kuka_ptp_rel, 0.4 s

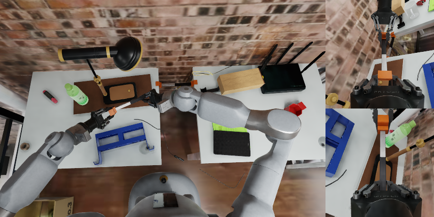R joints 19 59 -74 94 25 -13 -24, 541 99 189, 31 68 -66, 74 26 62, 16. L joints 119 -7 -61 -119 -23 2 20, 474 233 214, 63 -57 -53, -75 -26 -61, 30. Camera 168 5 1148, 31 -1 -95, -4 -100 0

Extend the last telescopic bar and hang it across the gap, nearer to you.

R: PTP_REL {A1 0.07, A2 -0.92, A3 -0.27, A4 -0.69, A5 -0.27, A6 1.59, A7 -0.48}
R: GRIP(0.0)
L: PTP_REL {A1 0.02, A2 -0.10, A3 -0.04, A4 -0.03, A5 0.05, A6 0.12, A7 -0.09}
L: GRIP(0.0)
